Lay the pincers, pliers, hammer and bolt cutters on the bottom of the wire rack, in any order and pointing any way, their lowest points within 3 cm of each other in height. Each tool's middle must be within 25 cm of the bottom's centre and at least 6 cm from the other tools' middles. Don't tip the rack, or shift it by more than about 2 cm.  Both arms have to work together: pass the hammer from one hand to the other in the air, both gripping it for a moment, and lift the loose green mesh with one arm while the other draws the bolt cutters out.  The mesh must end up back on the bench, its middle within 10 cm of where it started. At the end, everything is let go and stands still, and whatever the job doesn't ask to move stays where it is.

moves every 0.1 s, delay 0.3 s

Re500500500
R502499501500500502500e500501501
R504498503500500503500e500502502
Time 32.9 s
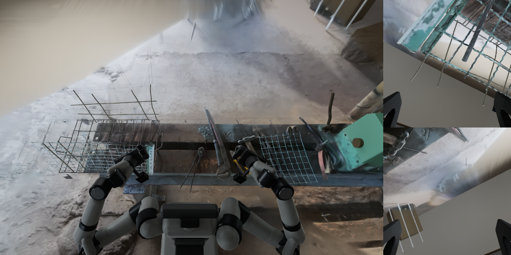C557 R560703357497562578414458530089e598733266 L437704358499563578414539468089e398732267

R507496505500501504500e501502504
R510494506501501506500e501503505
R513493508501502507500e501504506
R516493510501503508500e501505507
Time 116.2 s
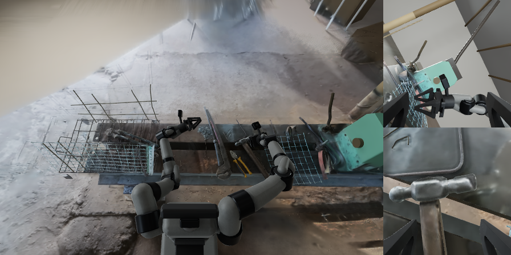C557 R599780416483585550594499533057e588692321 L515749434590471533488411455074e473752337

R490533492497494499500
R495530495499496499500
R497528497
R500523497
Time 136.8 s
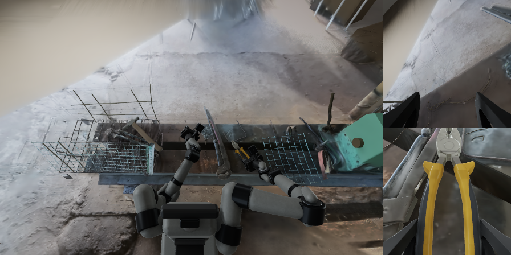C557 R580772381464566565587498550056e600677288 L499766429500537593577560476053e461770315

R498491507 L513506470511515509500
R499492506 L514505470511515509500
R500495503 L513506469511514509500
R500497501 L513504469511514509500
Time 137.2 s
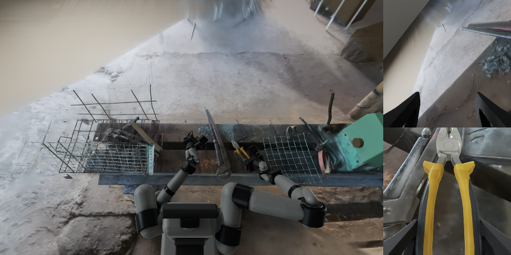C557 R580771381464566565587500549056e599677287 L506767418518525595563571470053e448772307

R499498501 L514505469511515509500
L514505469511516508500
L514504469511515508500
L515503469511515509500
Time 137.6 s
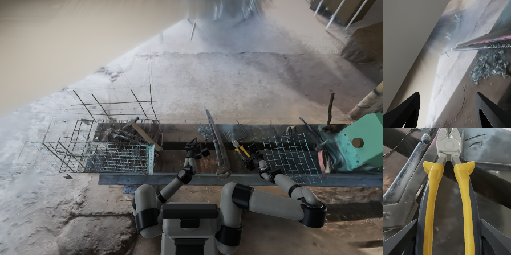C557 R580770382463565566587499549056e599677287 L512768406535514593548583470053e436771301

L515502470511515508500
L513501471512515508500e484492494
L514502470512516508500e486493494
L515505468510516508500
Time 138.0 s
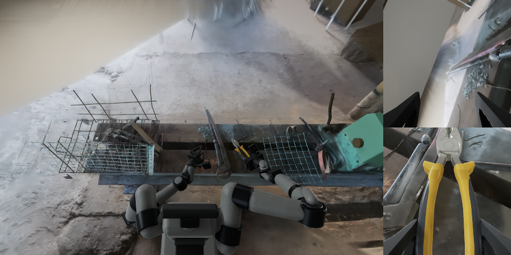C557 R580770382463565566587500549056e599677287 L518771393554506584531591473053e427767299

L514505469510515508500
L513503472510514507500
L507502482507509505500e496498497
L506503485506508504500e498501495
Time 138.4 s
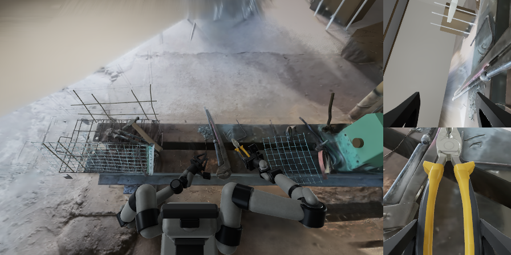C557 R580770382463565566587500549056e599677287 L525771381571501571516597483053e421764298

L507504484504507504500
L507504484504507503500
L506503486503506503500
L504501491503505502500
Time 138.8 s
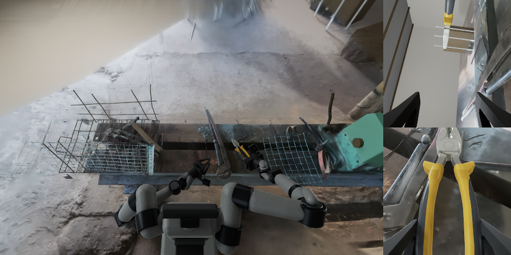C557 R580770382463565566587500549056e599677287 L528771374579499561507599492053e419762298

L503501492503504502500
L504501491503504502500e500502496
L504502490503505502500e500503495
L503503491502504501500
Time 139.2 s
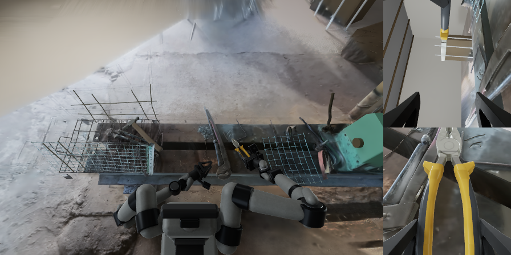C557 R580770382463565566587500549056e599677287 L530772370583499556504600496053e418761298

L503502492501503501500
L502501495
L501501496
L501501496
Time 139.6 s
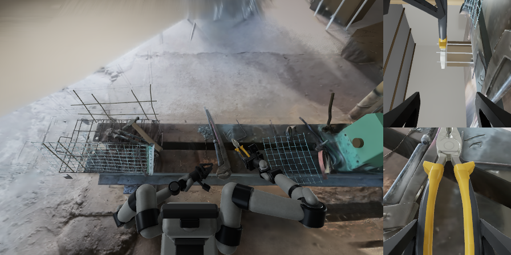C557 R580770382463565566587500549056e599677287 L531773368586500552501600499053e418761297

L501501496
L501501496
L501501496
L501500497
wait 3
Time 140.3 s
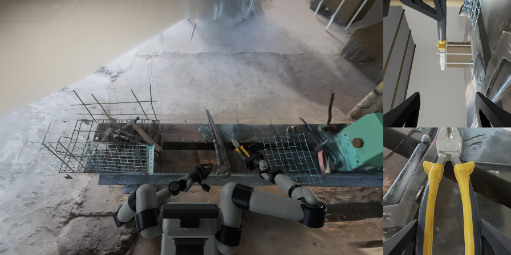C557 R580770382463565566587500549056e599677287 L532773367586500551501600499053e418761297

hold
R497498504500499500490
R494495508500497500490
R487487518501494500490
R483481526502492500490
R488486519502495500490
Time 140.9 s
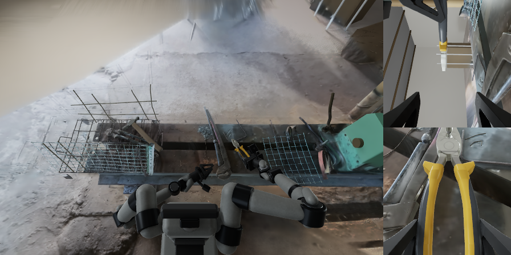C557 R579770382463566565587500549056e600678287 L532773367586500551501600499053e418761297

R488488517501495500490
R485488520499493500490
R481481527501492500490
R477480526502492500490
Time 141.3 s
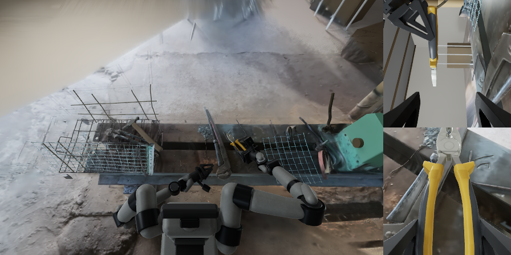C557 R574765390457565563582499557056e601680290 L532773367586500551501600499053e418761297

R477484524501492500490
R480487521501492500490
R476489517502492499490
R472492514502491497490
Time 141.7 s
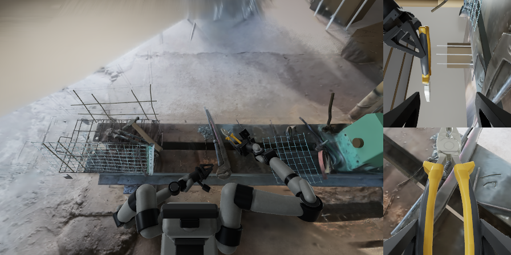C557 R566759399451565558577501564056e603686294 L532773367586500551501600499053e418761297

R473494511502492497490
R472495508503493497490
R470497505503493497490
R467497504503493498490
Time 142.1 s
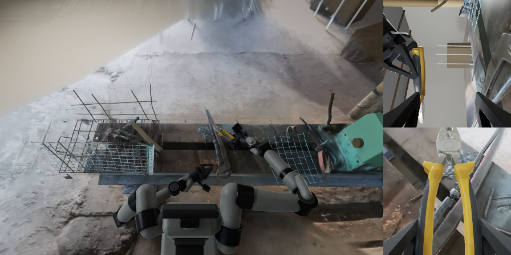C557 R555756404444565552570504571056e603693300 L532773367586500551501600499053e418761297

R465496504503493498490e495510515
R466497505504493497490e493510517
R467496505504493497490
R469497506504494497490
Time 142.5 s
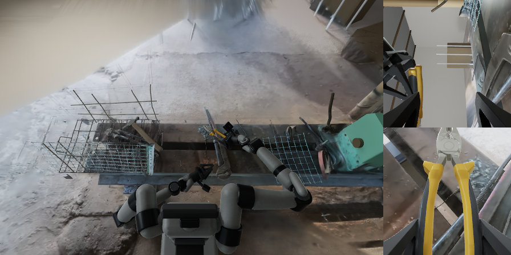C557 R542755405440565547564504577056e603699305 L532773367586500551501600499053e418761297

R467499505503494497490
R467500504502494498490
R467499505503494498490
R468499506504494497490
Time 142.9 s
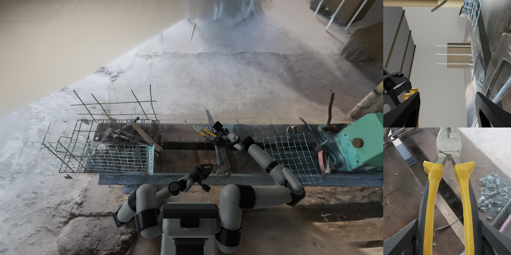C557 R528755405436565542557503582056e600704311 L532773367586500551501600499053e418761297

R469499506503494498490
R467499505503494498490
R467499506504494498490
R466499504503494498490
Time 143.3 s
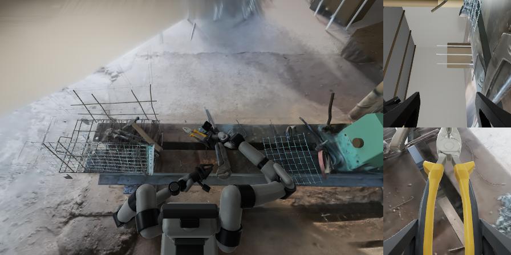C557 R514755405433565536550504587056e596710319 L532773367586500551501600499053e418761297

R466498505503494498490
R465498506504494498490
R466498505504494499490
R466499504503494499490
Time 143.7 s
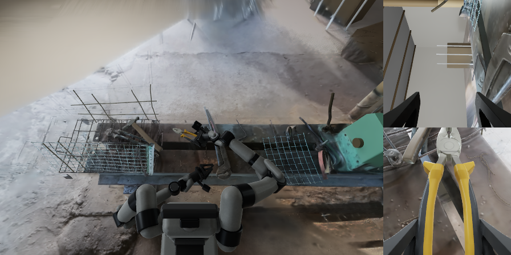C557 R500756406430565530543504590056e589714326 L532773367586500551501600499053e418761297

R465499505503494499490
R466498505503494498490
R465497504503494499490
R464497504504494499490
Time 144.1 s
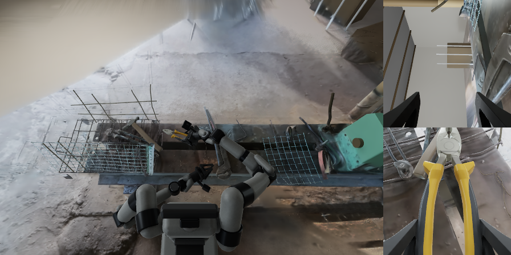C557 R486756407428565525536503593056e581717334 L532773367586500551501600499053e418761297

R466498504504494499490
R465501503503494499490
R464502505504495499490
R471501504504496499490
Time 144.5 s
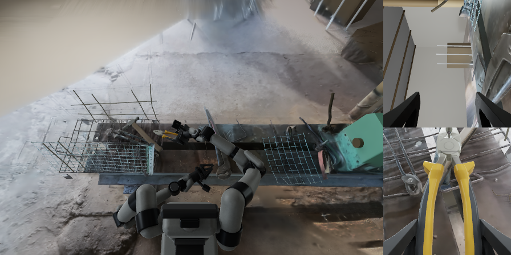C557 R472756407426565519528503596056e571719340 L532773367586500551501600499053e418761297

R471504501503496499490
R469508503504497498490
R467514502503497498490
R466514500503497499490
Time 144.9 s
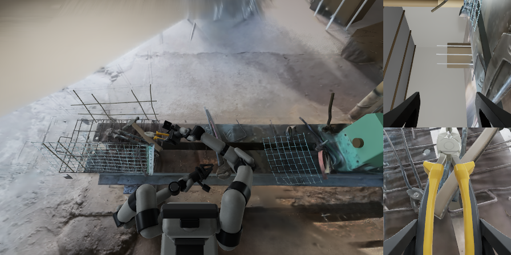C557 R460758407426565515522504597056e561720345 L532773367586500551501600499053e418761297

R467513501503497500490
R467515500503497499490
R467515500503497499490
R466514499503497499490
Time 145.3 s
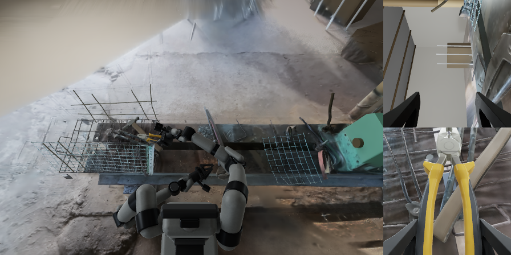C557 R448764407426566512519503598056e551722347 L532773367586500551501600499053e418761297

R465514498503496499490
R465514497503496499490
R465514497503497499490
R465514497503497499490
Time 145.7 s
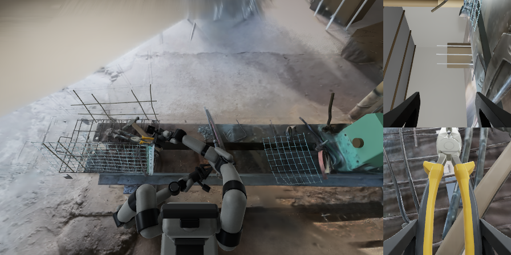C557 R437772407427568511517503599056e539724348 L532773367586500551501600499053e418761297

R465514496502496499490
R464513496502496500490
R467511497502497500490
R471511496502497500490
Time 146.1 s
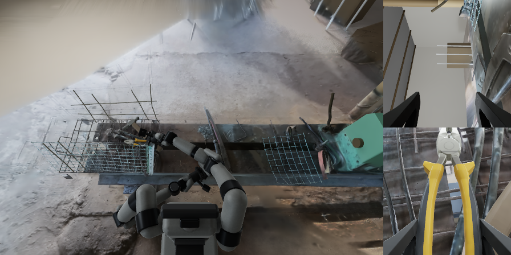C557 R425779407428569509514502599056e525724348 L532773367586500551501600499053e418761297

R481505496502497500490
R487507495502497499490
R490510498503497498490
R491510497502498498490
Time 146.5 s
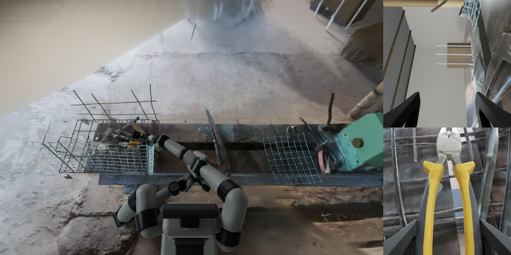C557 R415785406428569507512502599056e510721345 L532773367586500551501600499053e418761297

R491507495
R491504496502498500490e498515497
R494505497502498499490e499517496
R496506498
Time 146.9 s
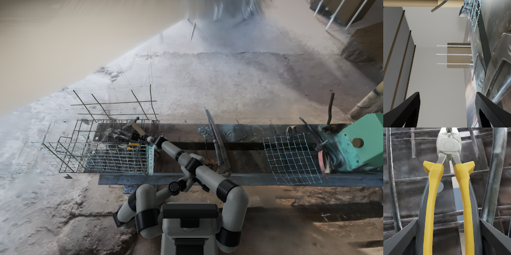C557 R413790406429571507511502599056e505720343 L532773367586500551501600499053e418761297

R496504500
R494501499503498499490
R493502498502498499490
R494503498e496513495
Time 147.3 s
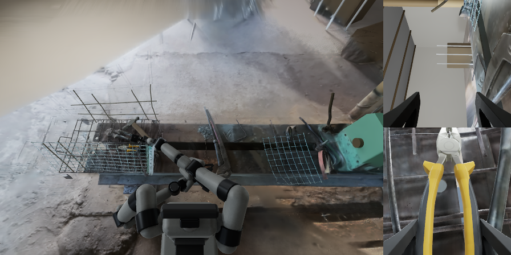C557 R413793406430571506511502599056e504725342 L532773367586500551501600499053e418761297

R495501499e498510496
R497500499
hold
hold
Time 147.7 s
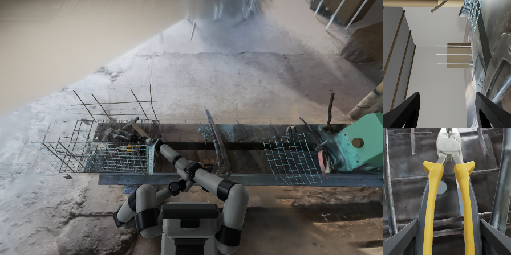C557 R411794405430571506510502599056e503727341 L532773367586500551501600499053e418761297

hold
R499499500502499499514
R499499500502499499512
R500499501501500500510
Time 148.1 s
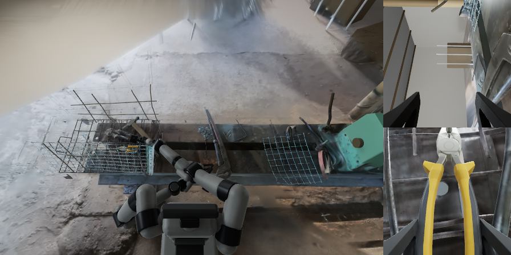C557 R411794405430571506510502599056e503728341 L532773367586500551501600499053e418761297

R502502501
R503504500
R502503500
R502502500
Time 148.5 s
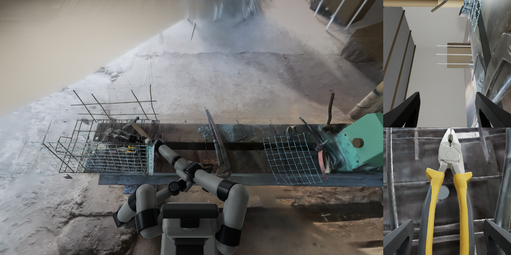C557 R410793405430571506509500600066e502728341 L532773367586500551501600499053e418761297

R502498500
R503494500
R505484501
R507478501
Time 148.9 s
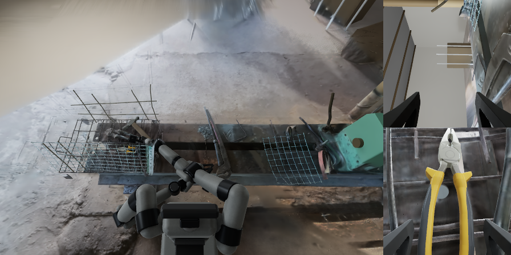C557 R410793405430571506508500600066e503728341 L532773367586500551501600499053e418761297

R513472503
R516468502
R519467502499501502500
R520466502499500503500
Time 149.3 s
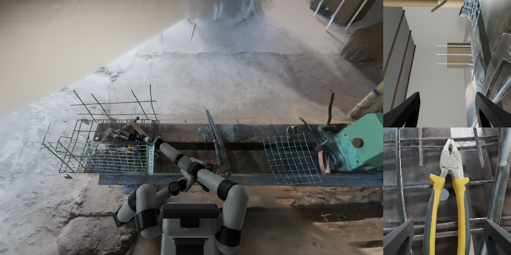C557 R411785405430571507509499600066e508729342 L532773367586500551501600499053e418761297

R523468503499500503500
R523468504499500503500
R521468503499500503500
R521469504499501503500
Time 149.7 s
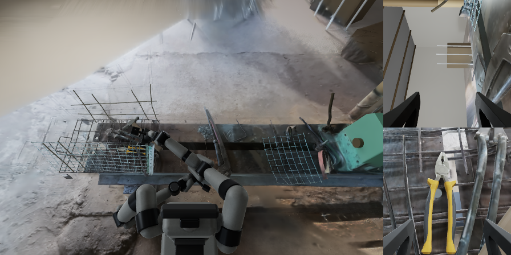C557 R418770407428569509510498599066e518732345 L532773367586500551501600499053e418761297

R516476502498500502500
R512482501498500502500
R506491499
R502497497
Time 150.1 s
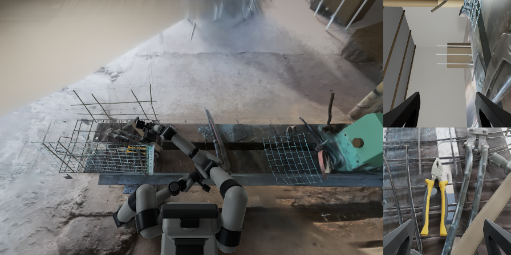C557 R426757409425566510511498599066e526732346 L532773367586500551501600499053e418761297

R500501496
R499501496
R499500496
R499501496
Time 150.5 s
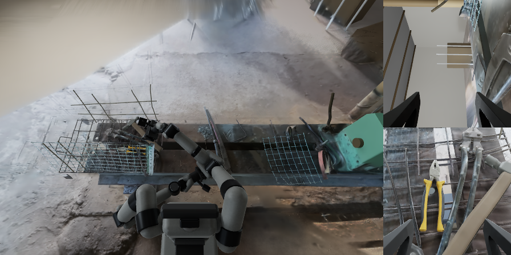C557 R429753410425565511512497599066e528731347 L532773367586500551501600499053e418761297

R500501498
hold
hold
hold
hold
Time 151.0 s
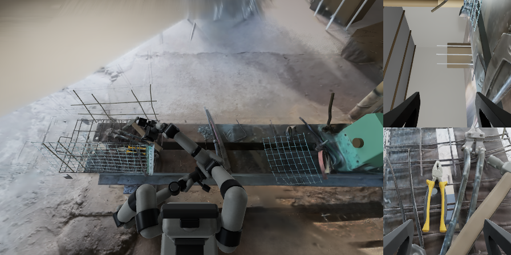C557 R429753409424565509511499599066e529731347 L532773367586500551501600499053e418761297

hold
hold
hold
hold
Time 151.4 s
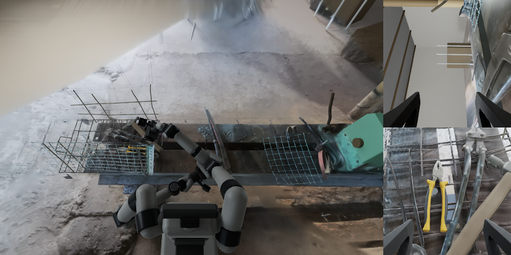C557 R429753409424565509511499599066e529731347 L532773367586500551501600499053e418761297

hold
hold
hold
hold
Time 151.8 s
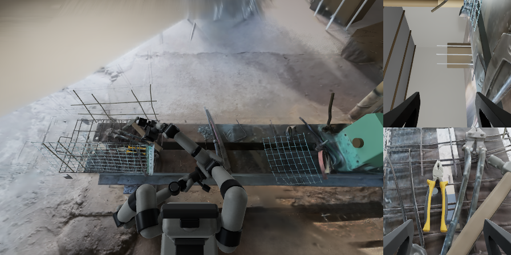C557 R429753409424565509511499599066e529731347 L532773367586500551501600499053e418761297

hold
hold
hold
hold
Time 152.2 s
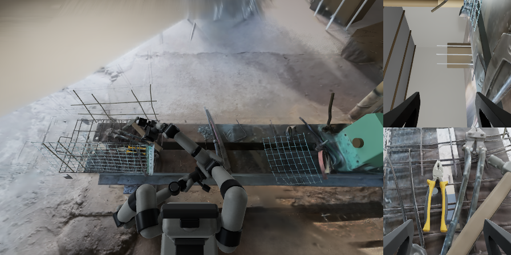C557 R429753409424565509511499599066e529731347 L532773367586500551501600499053e418761297

done
